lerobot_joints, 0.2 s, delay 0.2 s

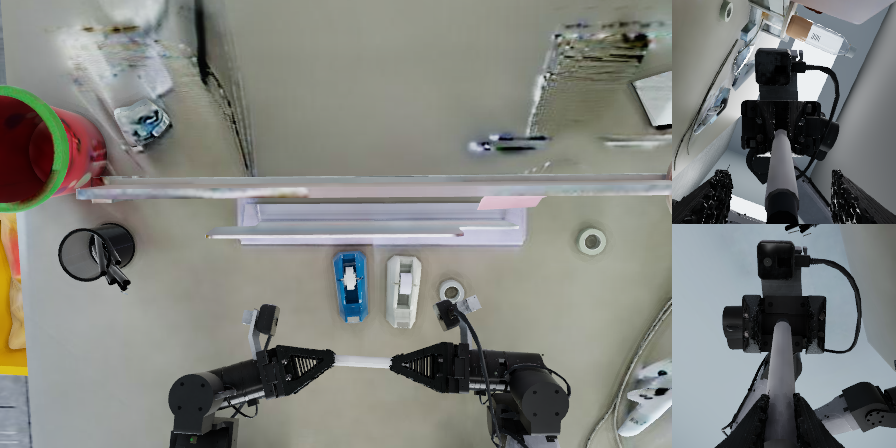R joints 3 91 32 60 -84 112, 285 -45 214, 6 100 -1, -37 1 -93, 14. L joints -2 79 32 28 72 -92, 292 57 212, 25 -96 -10, 36 0 93, 50. Camera 563 6 946, -11 5 -99, -1 -100 -5
{"right_j1.pos": 3.4, "right_j2.pos": 91.4, "right_j3.pos": 32.0, "right_j4.pos": 59.7, "right_j5.pos": -84.0, "right_j6.pos": 111.7, "right_grip.pos": 14, "left_j1.pos": -2.2, "left_j2.pos": 78.7, "left_j3.pos": 32.0, "left_j4.pos": 27.7, "left_j5.pos": 71.7, "left_j6.pos": -92.2, "left_grip.pos": 53}

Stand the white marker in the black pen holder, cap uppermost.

{"right_j1.pos": 3.4, "right_j2.pos": 91.4, "right_j3.pos": 32.0, "right_j4.pos": 59.6, "right_j5.pos": -84.0, "right_j6.pos": 111.6, "right_grip.pos": 0, "left_j1.pos": -3.2, "left_j2.pos": 79.5, "left_j3.pos": 32.7, "left_j4.pos": 27.8, "left_j5.pos": 71.7, "left_j6.pos": -92.2, "left_grip.pos": 0}
